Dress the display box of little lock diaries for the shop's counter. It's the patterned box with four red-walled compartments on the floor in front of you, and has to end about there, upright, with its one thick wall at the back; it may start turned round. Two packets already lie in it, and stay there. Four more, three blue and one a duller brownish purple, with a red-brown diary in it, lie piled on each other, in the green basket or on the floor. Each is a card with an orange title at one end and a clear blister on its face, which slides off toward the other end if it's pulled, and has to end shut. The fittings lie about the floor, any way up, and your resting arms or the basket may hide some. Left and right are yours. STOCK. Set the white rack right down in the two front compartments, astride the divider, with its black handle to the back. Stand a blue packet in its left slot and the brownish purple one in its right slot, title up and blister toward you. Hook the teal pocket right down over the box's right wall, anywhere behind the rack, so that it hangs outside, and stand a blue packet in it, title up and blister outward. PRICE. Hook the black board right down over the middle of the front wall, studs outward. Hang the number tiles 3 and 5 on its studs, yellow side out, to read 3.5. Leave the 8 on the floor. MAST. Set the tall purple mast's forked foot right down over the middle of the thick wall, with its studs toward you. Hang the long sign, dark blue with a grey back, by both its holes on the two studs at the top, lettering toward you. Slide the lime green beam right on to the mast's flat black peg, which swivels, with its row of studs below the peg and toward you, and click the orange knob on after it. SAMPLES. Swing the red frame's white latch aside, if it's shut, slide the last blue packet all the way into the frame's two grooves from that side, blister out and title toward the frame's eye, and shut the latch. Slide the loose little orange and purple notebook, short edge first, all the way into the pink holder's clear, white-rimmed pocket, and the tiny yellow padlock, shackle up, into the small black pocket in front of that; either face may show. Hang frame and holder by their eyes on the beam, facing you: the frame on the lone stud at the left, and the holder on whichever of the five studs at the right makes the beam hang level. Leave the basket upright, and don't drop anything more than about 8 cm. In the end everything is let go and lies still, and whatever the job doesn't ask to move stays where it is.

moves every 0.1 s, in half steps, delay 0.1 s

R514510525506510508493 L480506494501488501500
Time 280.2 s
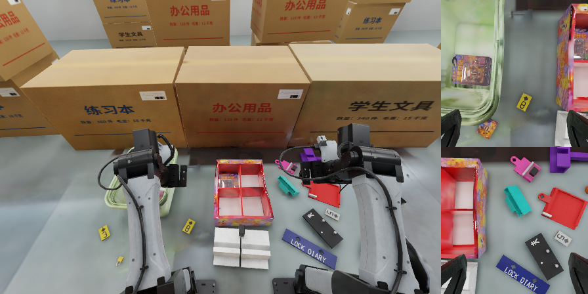C547 R578629343498590544600500504098 L450633340503589545600498497098

R530520549510520516493 L460512486501474501500
R531524557511522520500 L456512485503472500500
R535532564510526524491 L452510477506466500500
R538534566510528527491 L455508475506464500500
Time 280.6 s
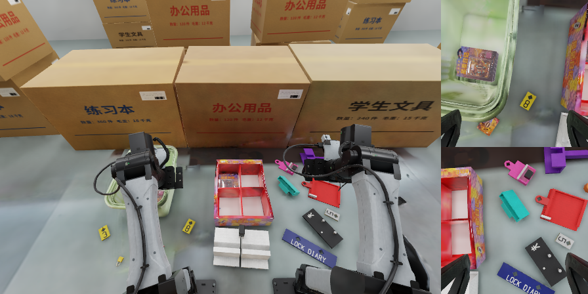C547 R583633348497589546600506494088 L444637337498590543600498509098

R531528554509524523495 L463506477506468500500
R534532557510526524490 L460506477504466499500
R537536559510528527491 L456510476504464499500
R534532554510524524495 L460510477504468499500
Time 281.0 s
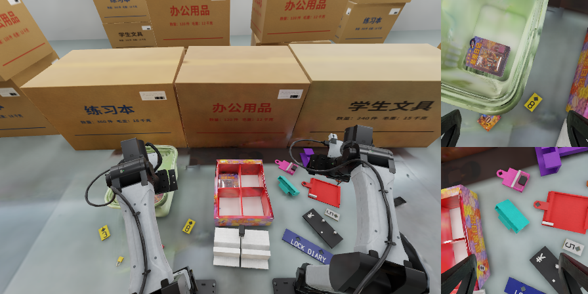C547 R589639355495587548597517480075 L438639333492590543597497525098

R538536558509526525491 L476502484506478500500
R538538561510526527491 L490494493507488501500
R535532552510524524495 L496492496507494501500
R538538555509526525491 L499494496504496501500
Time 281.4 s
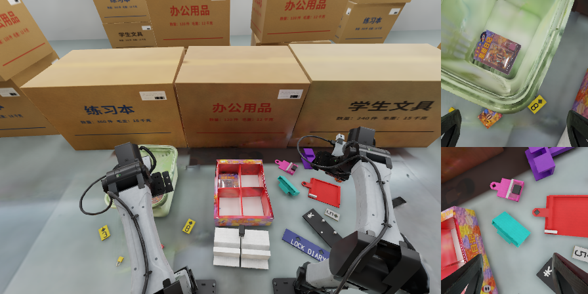C547 R596646363492586551591527467066 L435640331489590543595497532098

R538538558509528528491 L499494496
R535532552509524525495 L499496496
R540538557509526525493 L499496496
R540540559510528527494 L499496496
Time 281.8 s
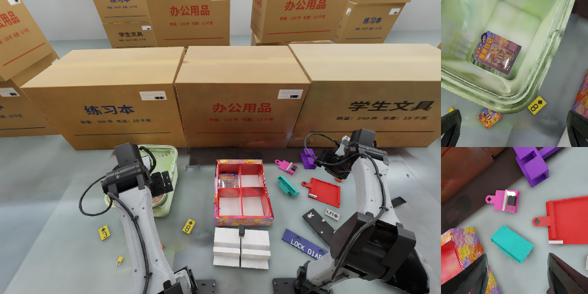C547 R602652369490584553582537457055 L435640331488589543594497533098

R535534552509524525500
R538540555509526528500
R543540559510528530500
R538530555510524524500
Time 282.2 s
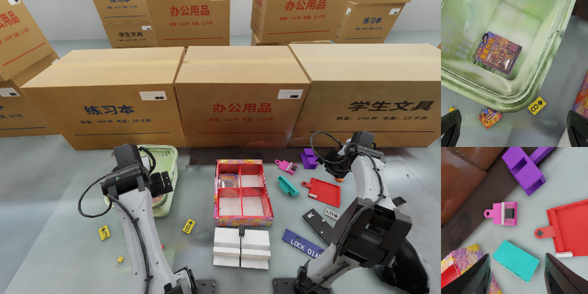C547 R608660376487582556570547446052 L435639331487589544594497534098

R543530559510526527500
R545524565513528527500
R541512561513524524500
R544520561511526525500
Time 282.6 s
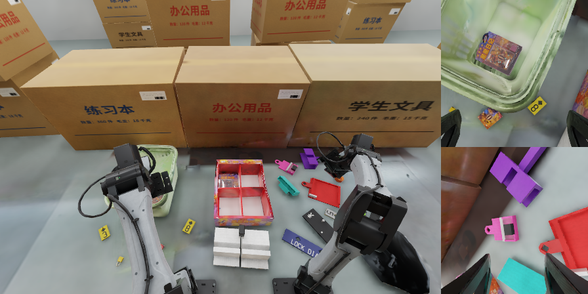C547 R614669383485580558555556438052 L435639331487589544594497534098

R544524564511528528500
R540518557511524525500
R541526558510526527500
R544528561510528530500
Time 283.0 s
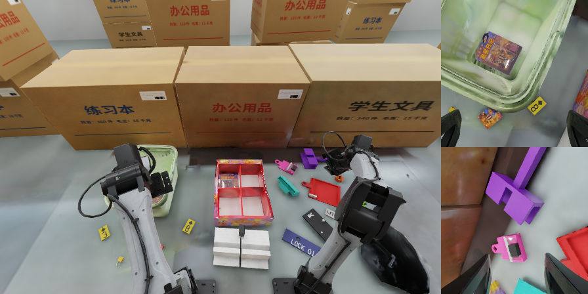C547 R620675390483577561540562432052 L435639331487589544594497534098

R540520557509524525500
R541526555507524527500
R540524551507524527500
R540522551509522525500
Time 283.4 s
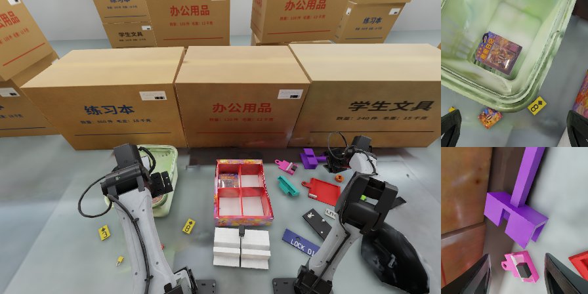C547 R625680398482574565523567429052 L435639331487589544594497534098

R530516535506516520500
R524512530506514517500
R521508530507512516500
R523508531507510516500
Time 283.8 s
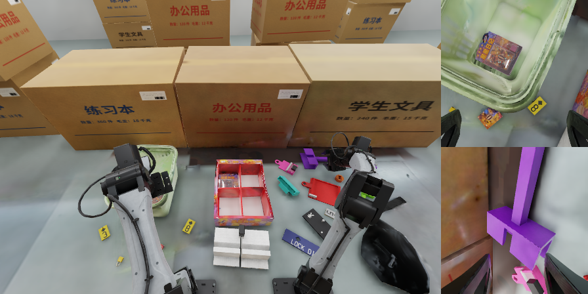C547 R628684402481572567511569429052 L435639331487589544594497534098

R523512528506510514500
R520512523504508513500
R517510520504508510500
R517508520506506508500
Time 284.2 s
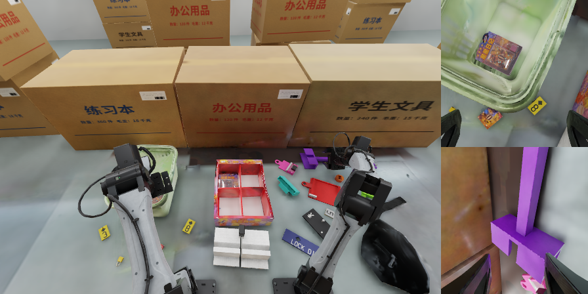C547 R630686405480571568504570429052 L435639331487589544594497534098

R517508520506506508500
R516508518504506507500
R514506514504504507500
R513504510504502504500
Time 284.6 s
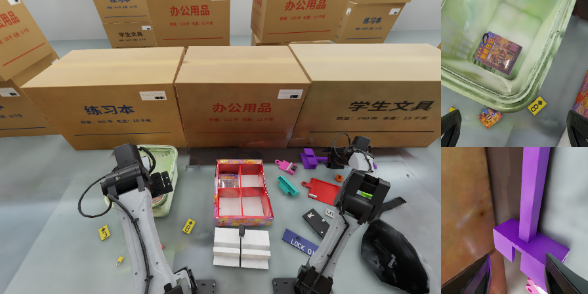C547 R631687407480570569500570429052 L435639331487589544594497534098

R510502507
R510502507
R508502506
R508502506
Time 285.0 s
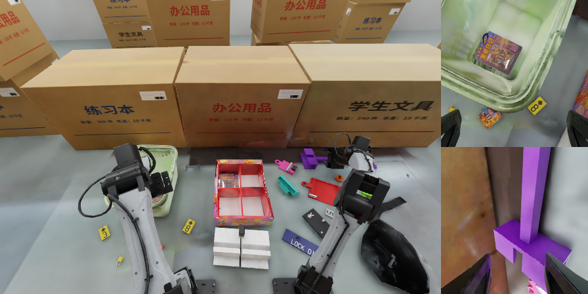C547 R632687407480569569499571429052 L435639331487589544594497534098

R508504506
R506502503
hold
hold
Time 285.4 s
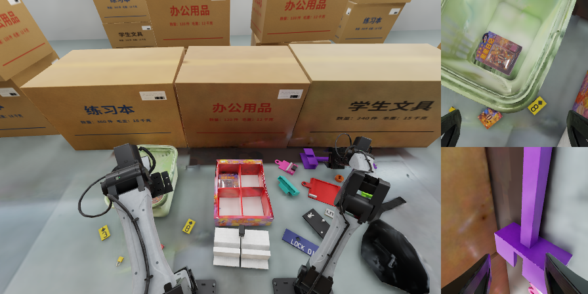C547 R633688408480568570498572430052 L435639331487589544594497534098

hold
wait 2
R497516508500498503493
R497532517500498503493
R496548521499498504492
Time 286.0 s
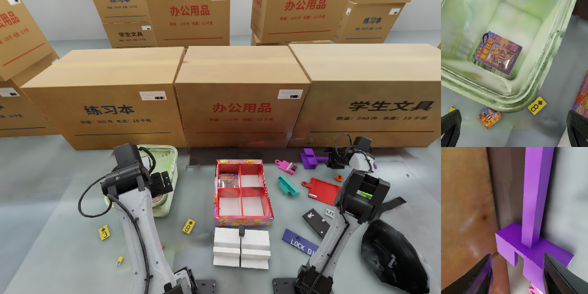C547 R633688409479567571498572431046 L435639331487589544594497534098

R493556518497498506495
R493544516
R492526517
R492514520
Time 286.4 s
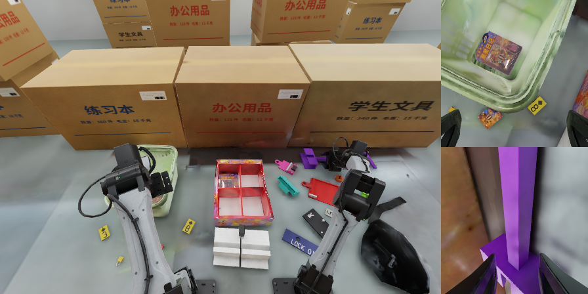C547 R634697410477568569496570429041 L435639331487589544594497534098

R492504517
R489508517
R484512518
R483514517
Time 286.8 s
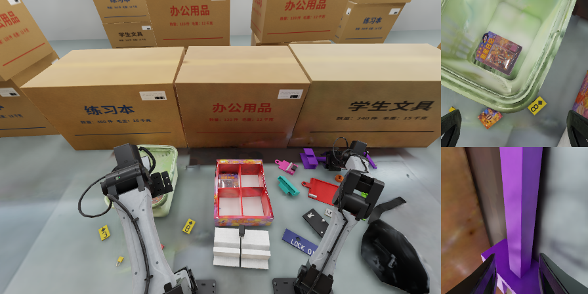C547 R634697412478567571496572430041 L435639331487589544594497534098

R482518518
R483518517
R486516517
R486514511
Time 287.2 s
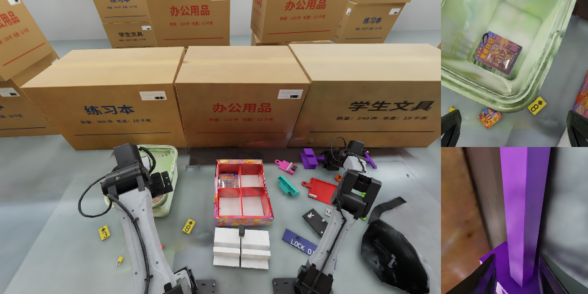C547 R633699414477567571496572431041 L435639331487589544594497534098

R487510507
R489506506
R489506506
R489508506
R490506504
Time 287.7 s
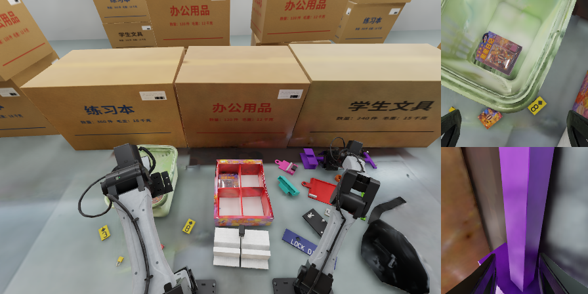C547 R632700415477567571496572431041 L435639331487589544594497534098

R494506503
R500504500
R504502499
R504502499
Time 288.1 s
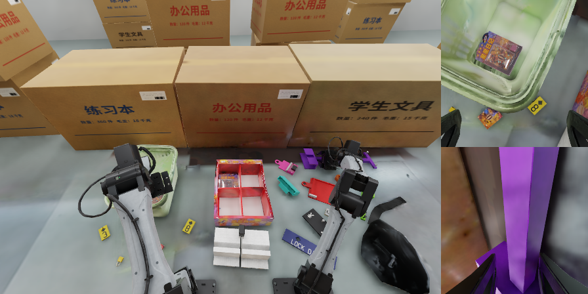C547 R631700415477568570497571430041 L435639331487589544594497534098

hold
hold
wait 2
R503502500500500500493
R501504499500500500493
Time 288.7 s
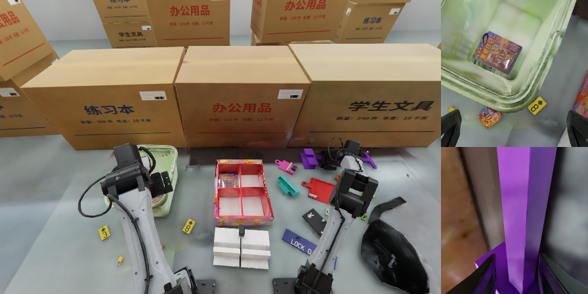C547 R631701415477568570497571430038 L435639331487589544594497534098

R500506497500500500492
R499508496500500500495
R499508496500500500495
R497506497
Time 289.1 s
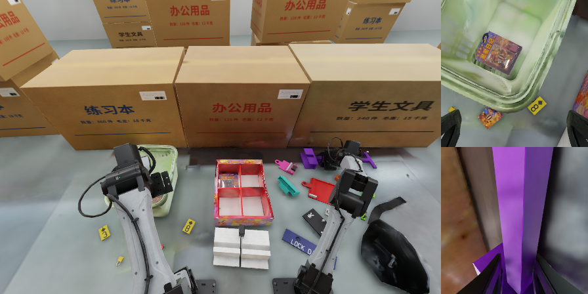C547 R632701415477568570497571430030 L435639331487589544594497534098

R497504497
R497504497
R497504497
R497504497
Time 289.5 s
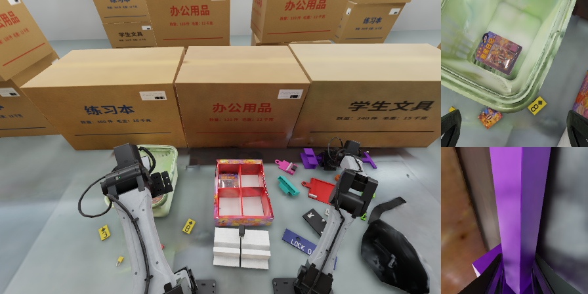C547 R632702415478568570497571430028 L435639331487589544594497534098

R497502497499498501480
R497500497499498501480
R497498497499498501484
R497498497499498501484
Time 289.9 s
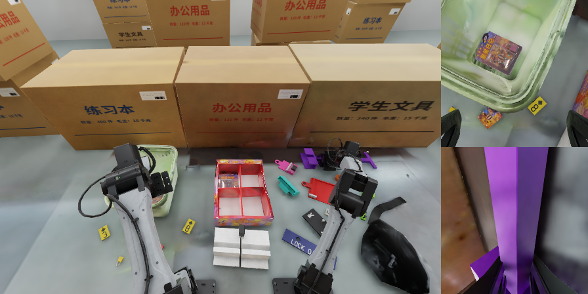C547 R632702415478568570497571430025 L435639331487589544594497534098

R497498497499498501484
R497498497
R494498497
R496498499
R497498497
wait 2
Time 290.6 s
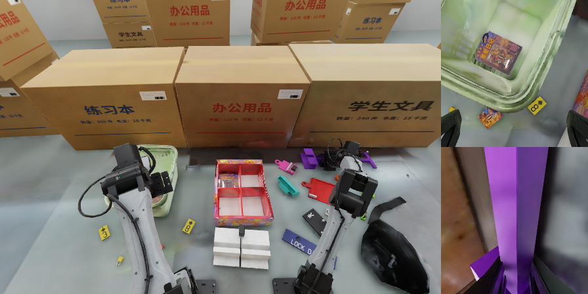C547 R631702415477568570497571430025 L435639331487589544594497534098

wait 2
R496482493497500503490
R496466484
R496446482
R497426483
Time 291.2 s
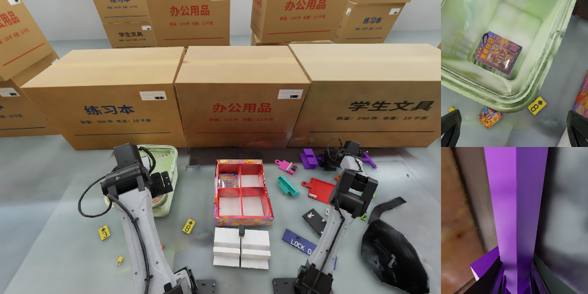C547 R631702414476569568498570428025 L435639331487589544594497534098

R500412483
R506396492506504500490
R510394499511506500490
R513394504514506497490
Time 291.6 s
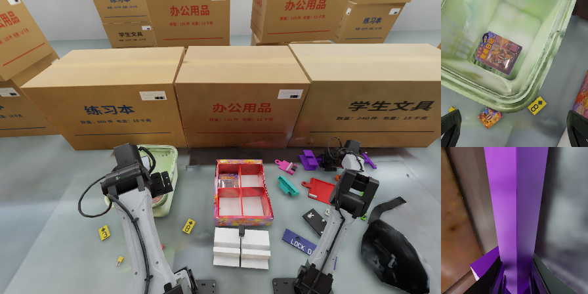C547 R629700411474573563498565424025 L435639331487589544594497534098

R517398508518506496490
R518400513520506494490
R518402516521506493490
R520404517521506493490
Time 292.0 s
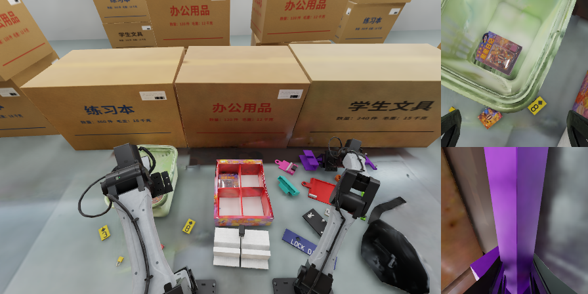C547 R629699410473573562497564423025 L435639331487589544594497534098

R520404517521506493490
R520404517521504493490
R520408517521504493490
R514422517520502491490
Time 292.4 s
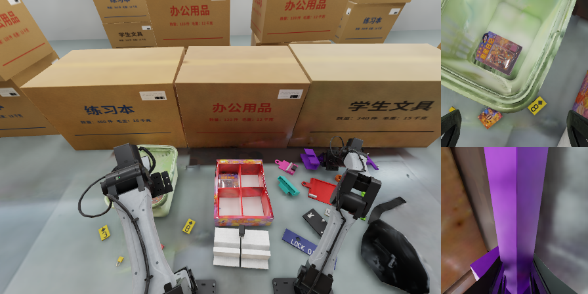C547 R630694410475572565495566425025 L435639331487589544594497534098

R509446517516500493490
R504474516510498496490
R500498511
R500512506
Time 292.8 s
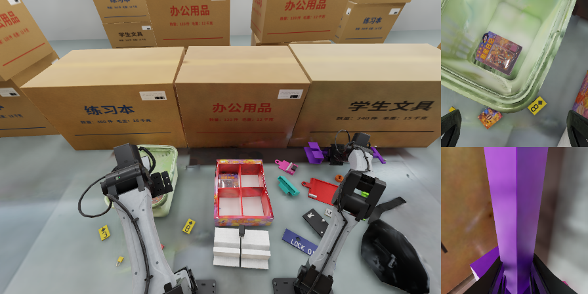C547 R631685412477567570496571430025 L435639331487589544594497534098

R500518503
R499520501
R499518501
R499518501
R499518501
R499518501
R500518500
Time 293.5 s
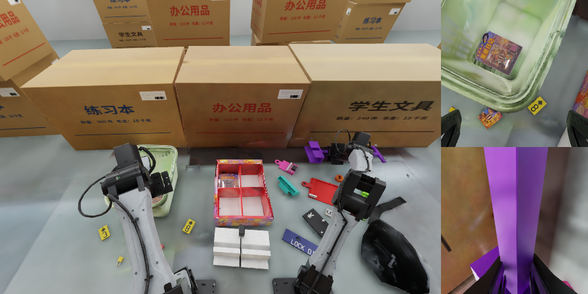C547 R632685412477567570496572430025 L435639331487589544594497534098

R500514500
R500508500
hold
hold
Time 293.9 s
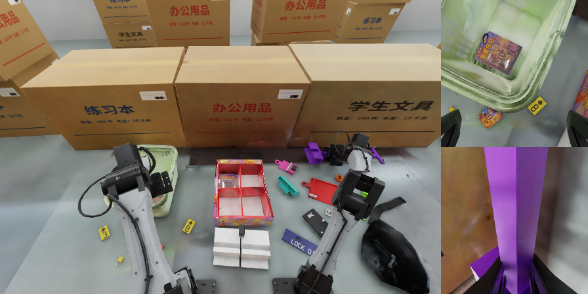C547 R632688412476568569496571429025 L435639331487589544594497534098

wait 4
R504470499508498489490
R510442499518496479490
R501430487524490467490
R490416476527486459490
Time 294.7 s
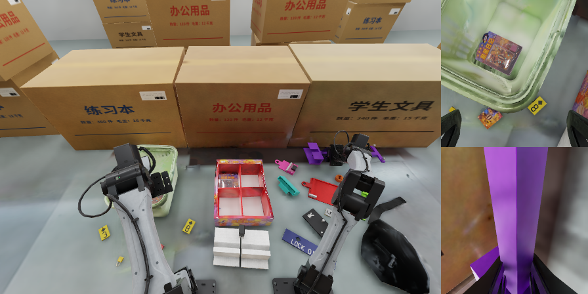C547 R631688412477567571501573431025 L435639331487589544594497534098

R483398475531482452490
R482388479537480446490
R479392479537480443490
R469404477534478443490
